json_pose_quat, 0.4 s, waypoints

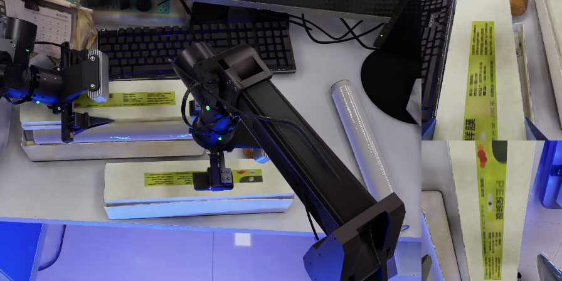R 371 -77 140, 3 8 -100, -100 -2 -3, 85. L 490 90 140, 19 -77 -60, -97 -5 -25, 70. Camera 9 -11 848, 49 -10 -87, -5 -100 8
{"right": {"position": [0.371, -0.077, 0.140], "rotation": [0.040, -0.714, 0.698, 0.016], "gripper": 0.085}, "left": {"position": [0.490, 0.090, 0.140], "rotation": [0.214, 0.610, -0.656, 0.390], "gripper": 0.070}}

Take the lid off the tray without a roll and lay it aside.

{"right": {"position": [0.367, -0.079, 0.135], "rotation": [0.024, -0.715, 0.699, 0.019], "gripper": 0.086}, "left": {"position": [0.485, 0.093, 0.133], "rotation": [0.291, 0.615, -0.634, 0.368], "gripper": 0.028}}
